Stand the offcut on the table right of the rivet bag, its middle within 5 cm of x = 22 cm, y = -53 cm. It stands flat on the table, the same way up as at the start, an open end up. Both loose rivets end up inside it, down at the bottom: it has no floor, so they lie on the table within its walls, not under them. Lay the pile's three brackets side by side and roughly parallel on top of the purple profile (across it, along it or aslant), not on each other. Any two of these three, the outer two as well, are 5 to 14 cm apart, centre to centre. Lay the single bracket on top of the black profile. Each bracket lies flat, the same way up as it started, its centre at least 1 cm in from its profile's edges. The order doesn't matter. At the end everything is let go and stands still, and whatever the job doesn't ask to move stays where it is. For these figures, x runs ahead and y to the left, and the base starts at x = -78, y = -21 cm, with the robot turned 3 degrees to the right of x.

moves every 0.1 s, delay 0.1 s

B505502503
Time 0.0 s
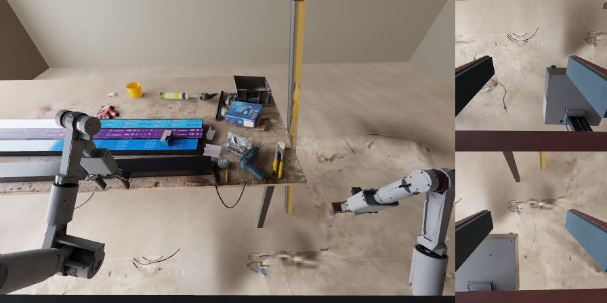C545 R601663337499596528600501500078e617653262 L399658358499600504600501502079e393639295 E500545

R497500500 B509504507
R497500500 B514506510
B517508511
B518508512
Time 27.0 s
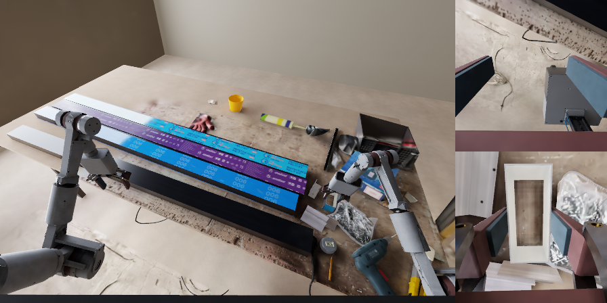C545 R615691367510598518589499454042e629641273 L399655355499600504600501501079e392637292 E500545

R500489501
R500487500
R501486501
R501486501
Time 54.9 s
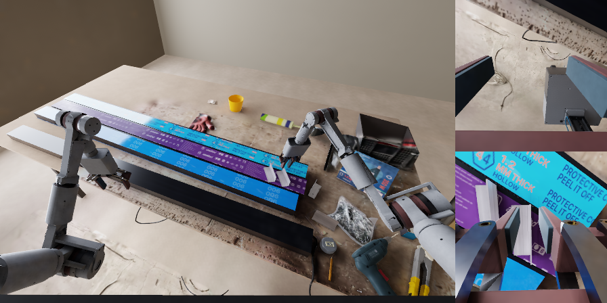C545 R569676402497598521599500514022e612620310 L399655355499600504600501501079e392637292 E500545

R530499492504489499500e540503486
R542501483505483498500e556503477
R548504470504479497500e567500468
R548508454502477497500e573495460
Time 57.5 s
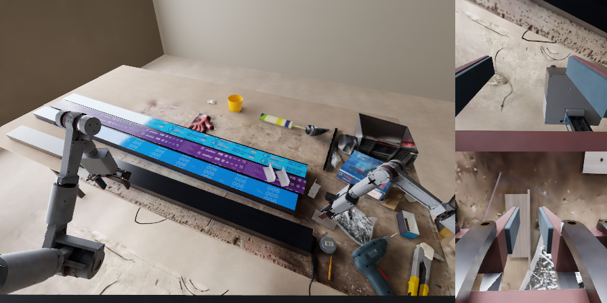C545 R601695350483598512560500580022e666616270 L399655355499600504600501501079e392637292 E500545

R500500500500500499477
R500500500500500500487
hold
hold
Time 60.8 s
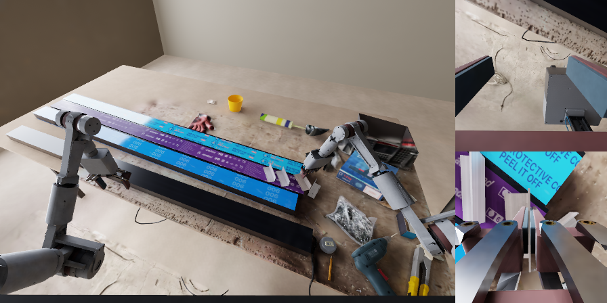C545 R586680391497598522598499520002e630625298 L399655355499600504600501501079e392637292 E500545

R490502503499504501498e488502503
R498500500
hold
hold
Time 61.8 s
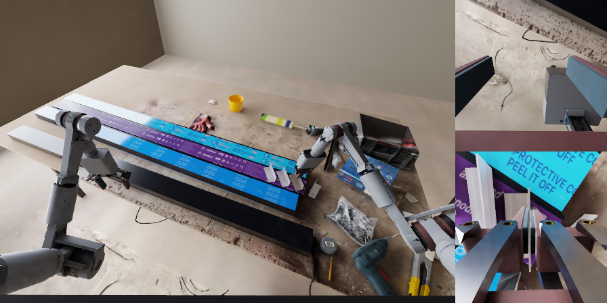C545 R583684392497598520599500513002e623627300 L399655355499600504600501501079e392637292 E500545

R500503500500500500514
R500501500500500500512
R500500500500500500510
hold
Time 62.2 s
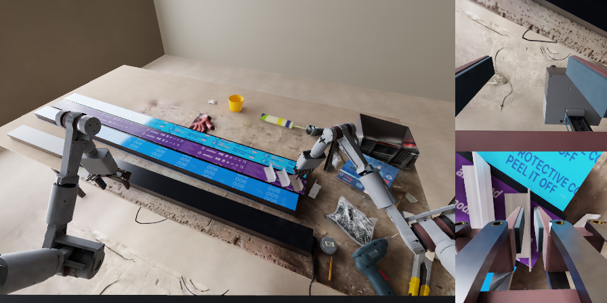C545 R583685392497598520599500513012e622627300 L399655355499600504600501501079e392637292 E500545

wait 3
R500494500500500500511
R500488500500500500511
R501486500500500500508
R500486501
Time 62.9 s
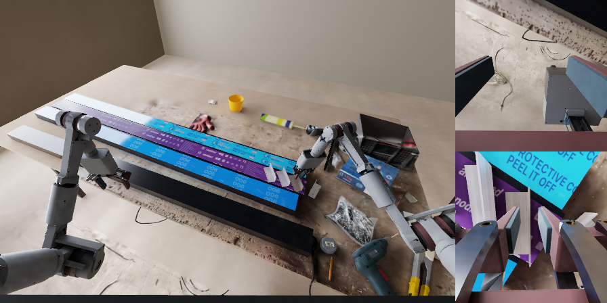C545 R583683392497598520599500513022e622626300 L399655355499600504600501501079e392637292 E500545

R500486501
R500486500e496500502
R500490500e496502500
R499496501
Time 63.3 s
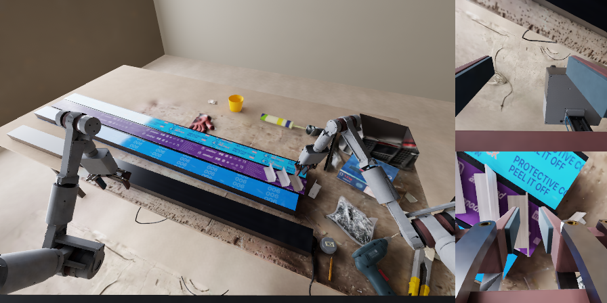C545 R583677392497598520599500513022e622625301 L399655355499600504600501501079e392637292 E500545

hold
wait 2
R500499501501501500500e498502499
R501498504502505500500e491505498
R501496507503511500500e482509496
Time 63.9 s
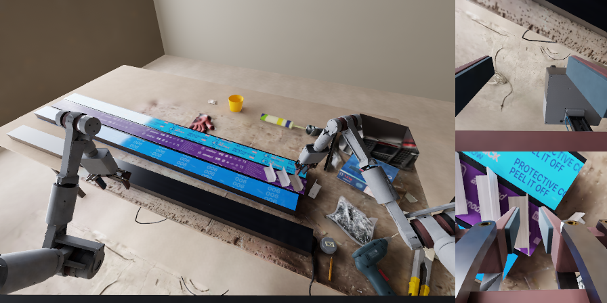C545 R584676393498598521599500511022e620626301 L399655355499600504600501501079e392637292 E500545

R503496508504517501500e474513494
R507498505503521502500e469515491
R513502499502524502500e465516489
R517507493501526502500e463516487
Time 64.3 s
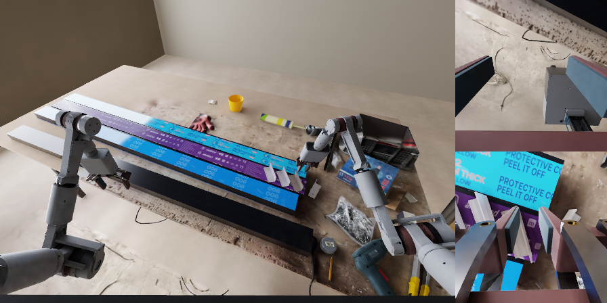C545 R587675395504597526599500484022e610631299 L399655355499600504600501501079e392637292 E500545

R520513486498527502500e464514486
R521516481497526502500e467511487
R519518478497522502500e472510487
R514517479496517501500e478507489
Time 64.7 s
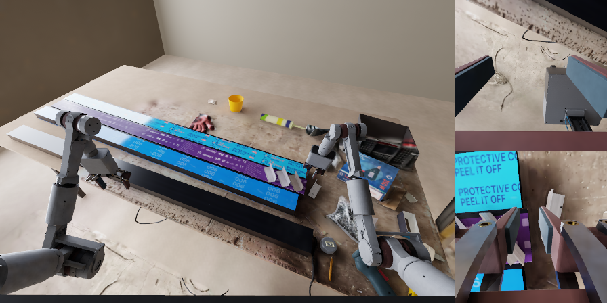C545 R597680389511597521586501448022e597636294 L399655355499600504600501501079e392637292 E500545

R508511486497511501500e487504494
R502504494499504501500e495502497
R501500499
R501500500
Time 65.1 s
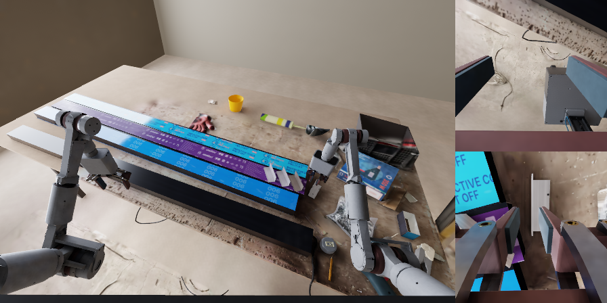C545 R599684385513598516578500438022e592638291 L399655355499600504600501501079e392637292 E500545

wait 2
R502506499
R504512500
R504514500500501499500
R504514500
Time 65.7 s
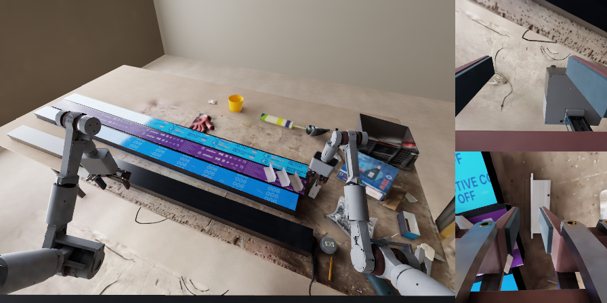C545 R600686385513598516578500437022e592638290 L399655355499600504600501501079e392637292 E500545

R503510500
R502511500
R502513502
R502514501
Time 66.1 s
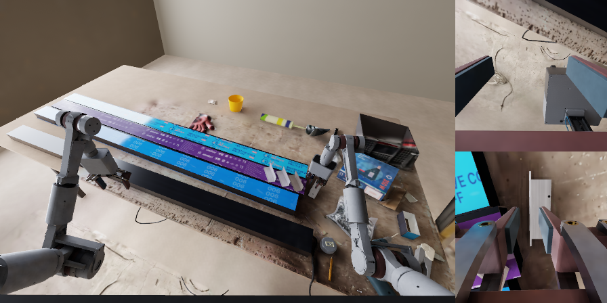C545 R601691386514598517578500437022e592639289 L399655355499600504600501501079e392637292 E500545

R503514501
R502508501
R501502500500501500477
R500500500500501500477
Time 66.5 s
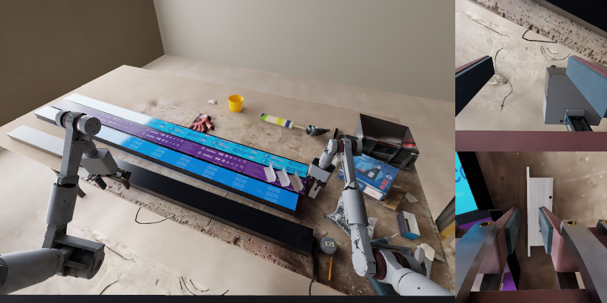C545 R602695386514598516578499437018e592640289 L399655355499600504600501501079e392637292 E500545

R500500500500500500487
hold
hold
hold
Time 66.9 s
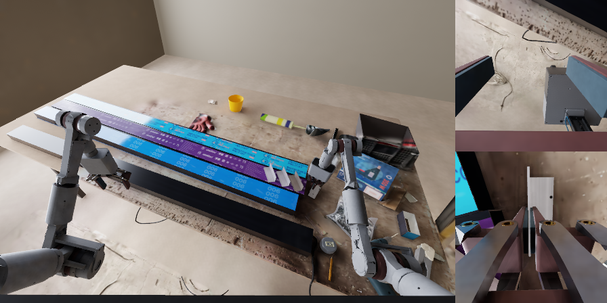C545 R602695386514598516577500437001e592640289 L399655355499600504600501501079e392637292 E500545

R500494500
R500488500
R500486500
R500486501
R500486501
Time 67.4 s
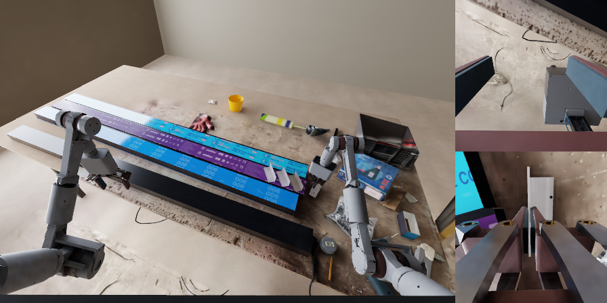C545 R602692385513598516577499437002e592639290 L399655355499600504600501501079e392637292 E500545

R500490501
R500490501
R500488500
R500486500
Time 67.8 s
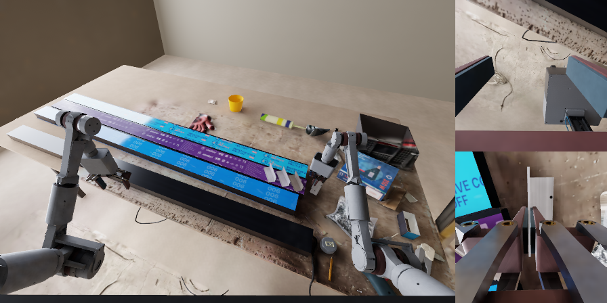C545 R602687385513598516577500437002e592638291 L399655355499600504600501501079e392637292 E500545

R500485500
R500485501
R500491501
R500496501
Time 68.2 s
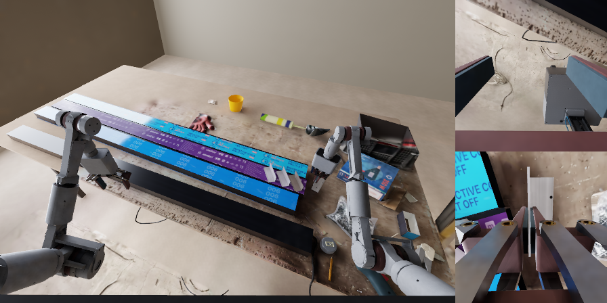C545 R602681386513598516577500437002e592637293 L399655355499600504600501501079e392637292 E500545

hold
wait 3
R498497498501500500498e503502497
R490491492503500500498e509507491
R477485481506498499498e518513482
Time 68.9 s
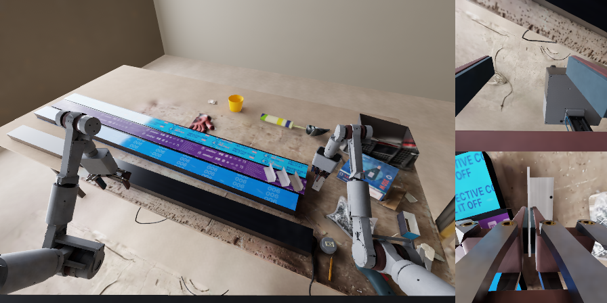C545 R601679385514598517577501436002e594638292 L399655355499600504600501501079e392637292 E500545

R462486465506495499498e525517474
R449493446504491499499e530518469
R441503425501487499499e532517465
R443512408497485499499e532514464
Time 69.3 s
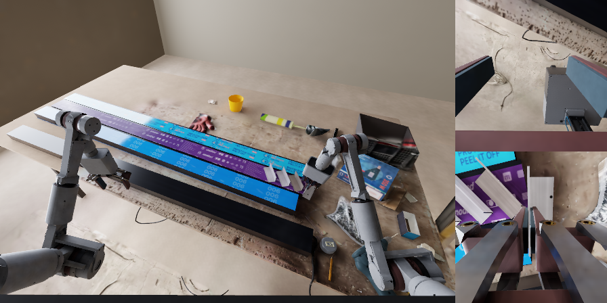C545 R582674367512596525583505444001e604644281 L399655355499600504600501501079e392637292 E500545

R454517403494484499498e529510468
R468517414494486498498e524507474
R484511444496492498498e515504484
R495504478498497499498e506501493
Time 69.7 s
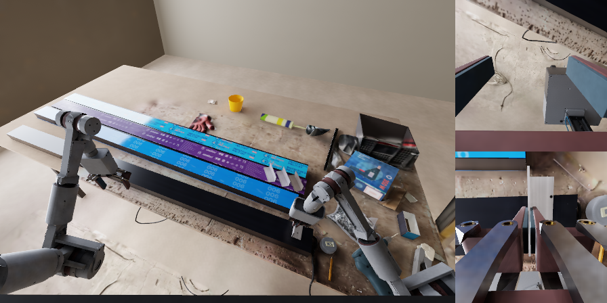C545 R565680333508598520592501460002e614648270 L399655355499600504600501501079e392637292 E500545

R500501497
hold
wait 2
R499506499
R499512499
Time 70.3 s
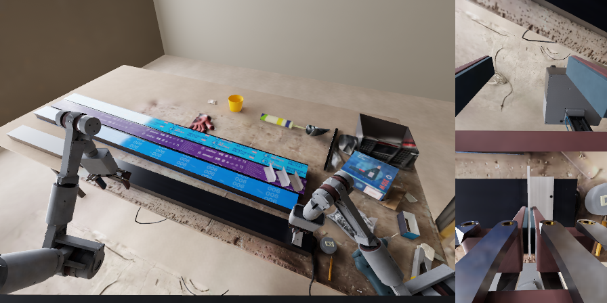C545 R563681328508598519593500463002e615648268 L399655355499600504600501501079e392637292 E500545

R500511499
R501507499
R500505500
R500503500500500501514
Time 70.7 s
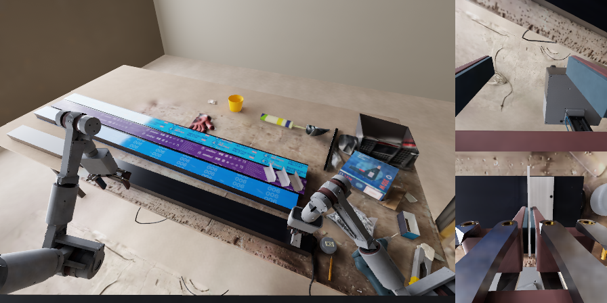C545 R563684328508598519593500463002e616649266 L399655355499600504600501501079e392637292 E500545

R500501499500500501512
R501501499500500500510
hold
hold
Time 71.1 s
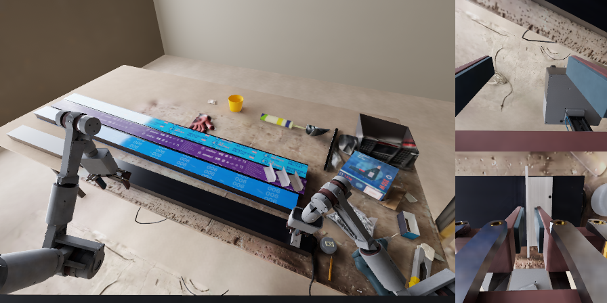C545 R564685328508598519593500462012e617649266 L399655355499600504600501501079e392637292 E500545

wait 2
R500494500500500500507
R500488500500500500507
R499485501500500500505
R499486501
R499486501
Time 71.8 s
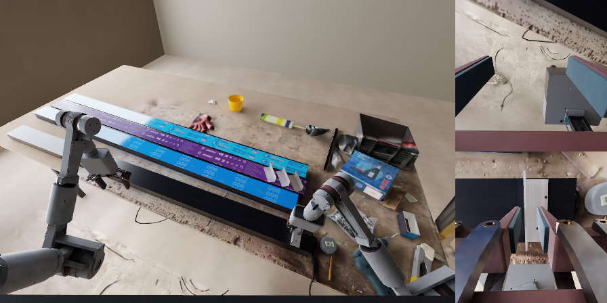C545 R564681327508598519593499462018e616648268 L399655355499600504600501501079e392637292 E500545

R500486501
R500486501
R499486501
R499485501
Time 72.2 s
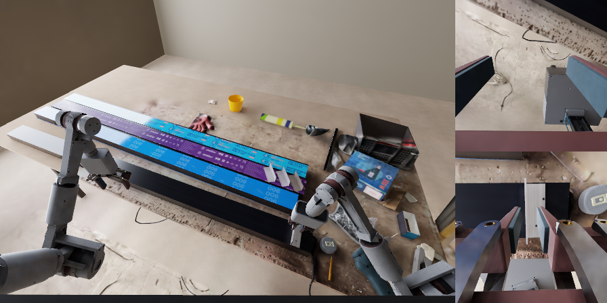C545 R564675327508598519593499462018e614647271 L399655355499600504600501501079e392637292 E500545

R500486501
R500493501
R500498501
hold
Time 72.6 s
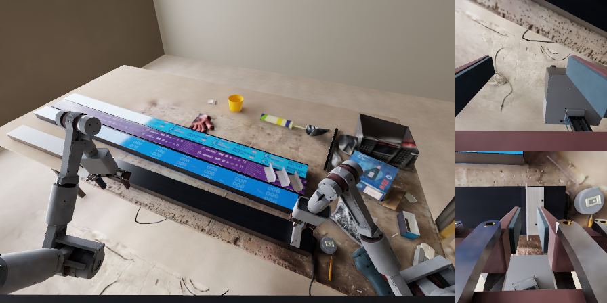C545 R564671328508598519593499462018e613646274 L399655355499600504600501501079e392637292 E500545

hold
R501501499500499500500e502500498
R505503497499496500500e506501495
R511507494498492499500e513501490
R517510490497489499500e520501485
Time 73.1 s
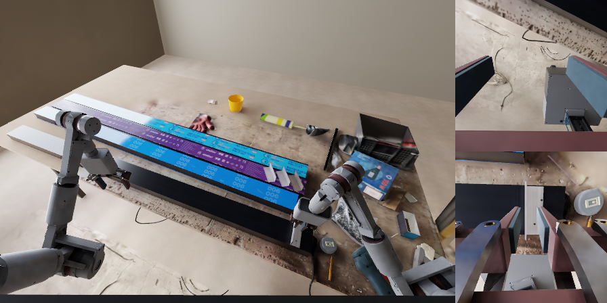C545 R565672327507598518594499467018e615646273 L399655355499600504600501501079e392637292 E500545

R522512487497486499500e525501480
R526513484497484498500e530499476
R530514480496481498500e534497473
R533514478495479498500e537495470
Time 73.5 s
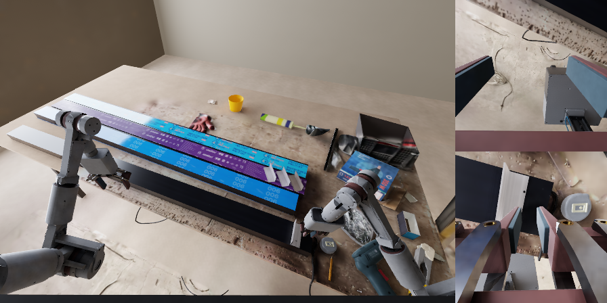C545 R574677321505599515599496490018e626646264 L399655355499600504600501501079e392637292 E500545

R535513475495478498500e538492467
R535510473496476498500e540489465
R536508471496475498500e541485464
R535506471496474498500e540482465
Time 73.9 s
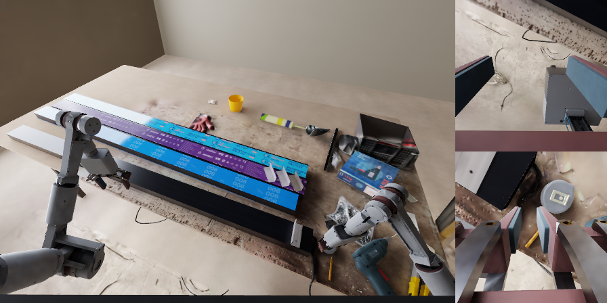C545 R587681310502599510596495527018e641642251 L399655355499600504600501501079e392637292 E500545

R534504470496474498500e538479465
R532501470497475499500e536476467
R529499471497476499500e534474469
R527497472497477498500e530473474
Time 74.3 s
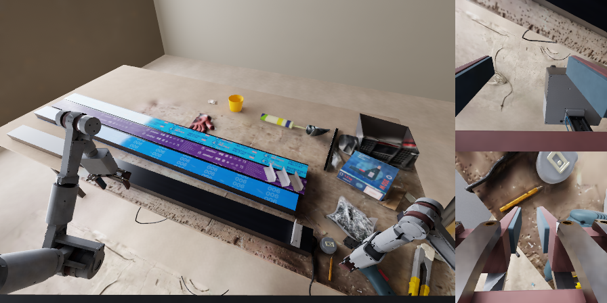C545 R598682300501600506581496559018e655635238 L399655355499600504600501501079e392637292 E500545

R523496475497478499500e527474477
R520495477497480499500e523475480
R517495480498483499500e519478484
R513495484498487500500e515481487
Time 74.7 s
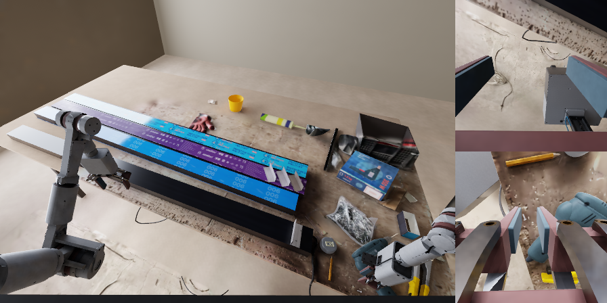C545 R608681288500600502554498584018e667624228 L399655355499600504600501501079e392637292 E500545

R509496488498491500500e511486492
R505498494499495500500e507491496
R501499498e506493500
R501500499
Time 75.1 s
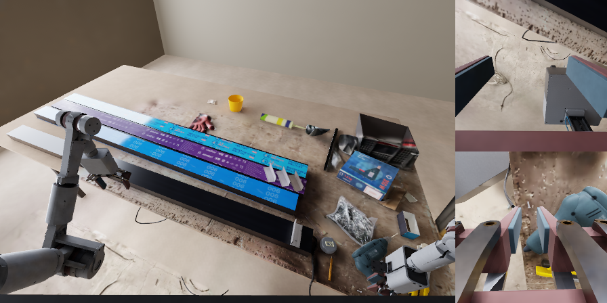C545 R611679284500600499544501590018e670619224 L399655355499600504600501501079e392637292 E500545

hold
Re506494503
Re509490506
Re509490506
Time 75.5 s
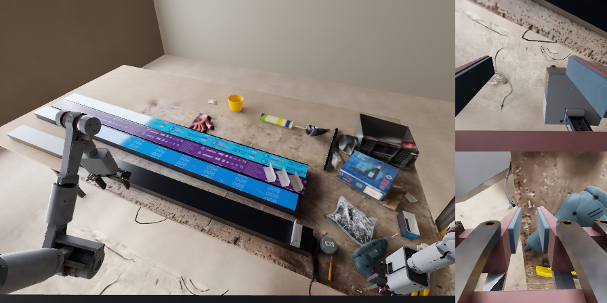C545 R611679284500600499544501590018e669620223 L399655355499600504600501501079e392637292 E500545

Re509491505
Re509490505
Re509490506
Re510490506
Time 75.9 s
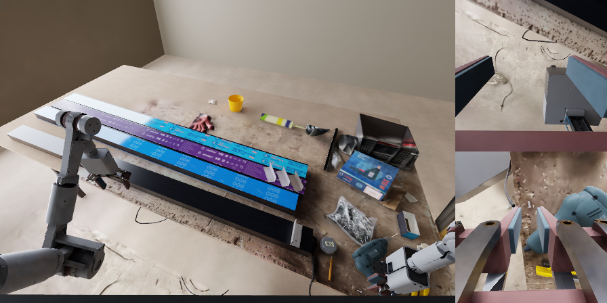C545 R611679284500600499544501590018e669621223 L399655355499600504600501501079e392637292 E500545

Re510489506
R500506500
R500512500
R500514498
R500514498
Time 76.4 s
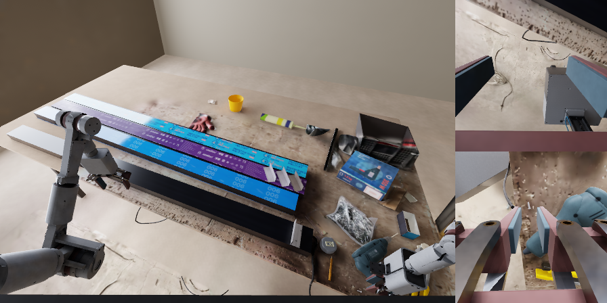C545 R611682284500600500543500590018e668621221 L399655355499600504600501501079e392637292 E500545

R500511499
R500511499
R500514499
R500515499
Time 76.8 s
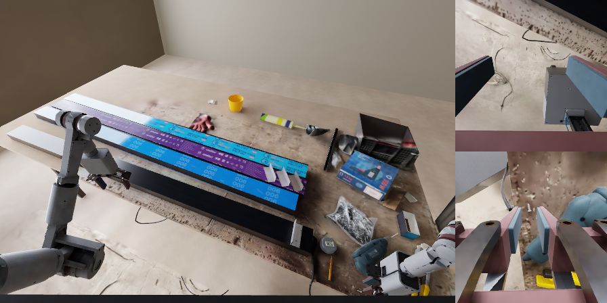C545 R611687284500600500543500590018e668621219 L399655355499600504600501501079e392637292 E500545

R500514499
R500511499
R500511499
R499513500
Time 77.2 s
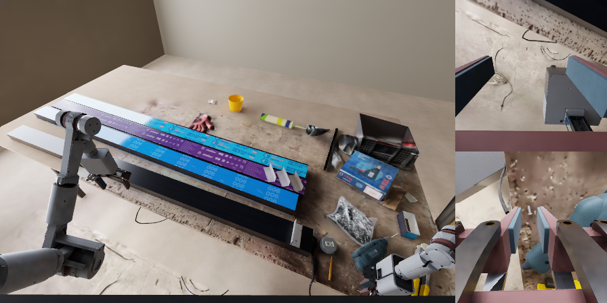C545 R611693284500600500543500590018e667621218 L399655355499600504600501501079e392637292 E500545

R499514499e494506494
R500514499
R500511499
R500507499
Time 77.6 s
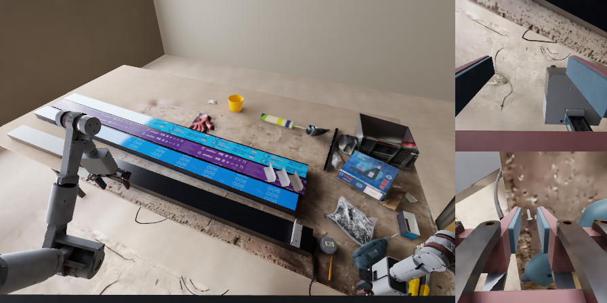C545 R611698284500600500543500590018e665623216 L399655355499600504600501501079e392637292 E500545

R500505500
R500503500500499499481
R500501500500499499481
R500501500501500500489
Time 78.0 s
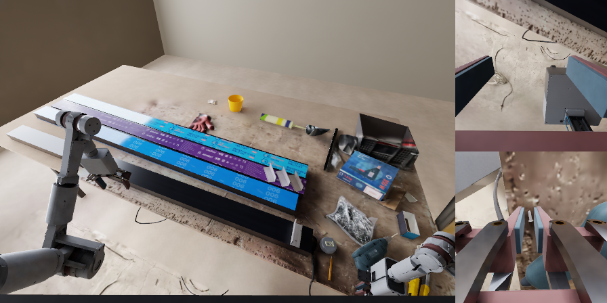C545 R611699283500600499543501590007e665623216 L399655355499600504600501501079e392637292 E500545

R500500500
hold
hold
R500494500
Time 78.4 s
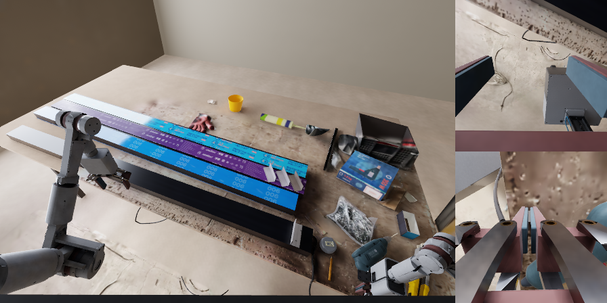C545 R611699283500600500543500591002e665623215 L399655355499600504600501501079e392637292 E500545

R500488500
R500486501
R500486501
R500485501
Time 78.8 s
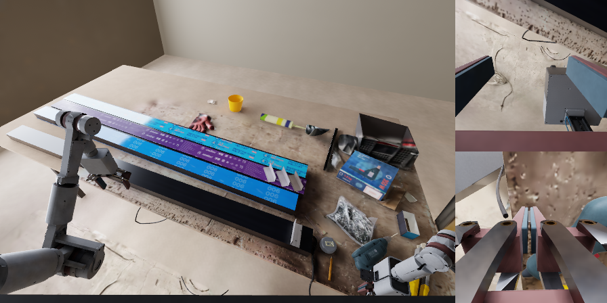C545 R611695283500600500543500590002e666622216 L399655355499600504600501501079e392637292 E500545

R500485501
R500485501
R501487501e498503503
R500487501e497504503
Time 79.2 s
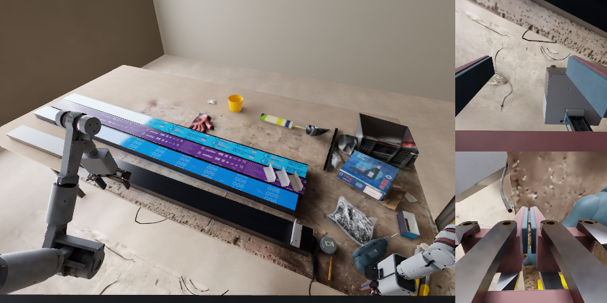C545 R611690283500600500543500590002e667622218 L399655355499600504600501501079e392637292 E500545

R499486500
R500485500
R500485501
R500486501
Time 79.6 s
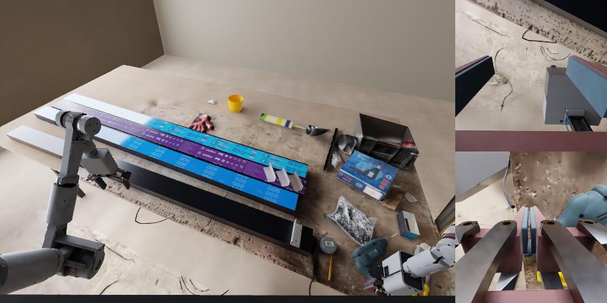C545 R611683283500600500543500590002e666623219 L399655355499600504600501501079e392637292 E500545

R500486501
R500485501
R499487502498500501498
R499493502
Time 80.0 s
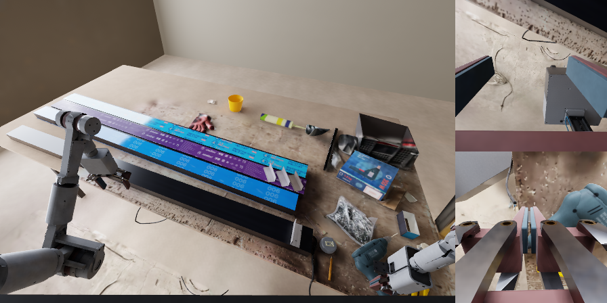C545 R612678283500600498543502590002e665624221 L399655355499600504600501501079e392637292 E500545

R499498502
hold
hold
R503501504e501499500
R511503514e501499504
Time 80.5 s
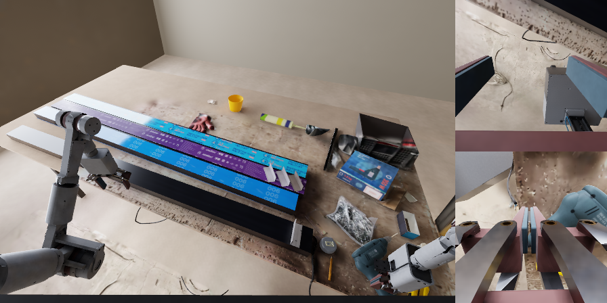C545 R611676284499600497543503590002e664625224 L399655355499600504600501501079e392637292 E500545

R522505528501500499498e502499510
R533506540501500498498e503499516
R543506548501499498498e503498520
R551505554e504497522
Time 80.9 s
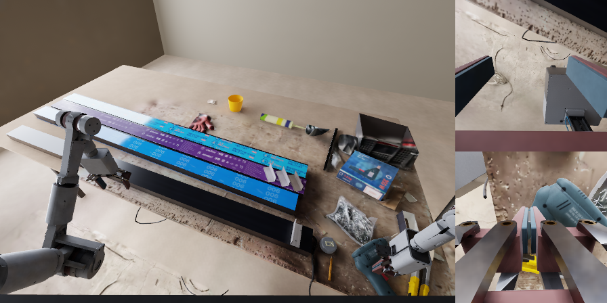C545 R622679296500600498541502591002e665625229 L399655355499600504600501501079e392637292 E500545

R558504555501500499498e504496525
R564503553e505495525
R566502548501500499498e505493525
R566500542e505492525
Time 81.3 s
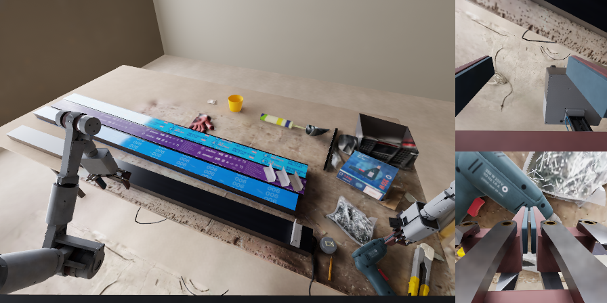C545 R647681319502600499540501592002e667623239 L399655355499600504600501501079e392637292 E500545

R563499535501500500498e504492524
R557499528500499501498e504492522
R550499521e504492520
R540499516500500501498e503493515
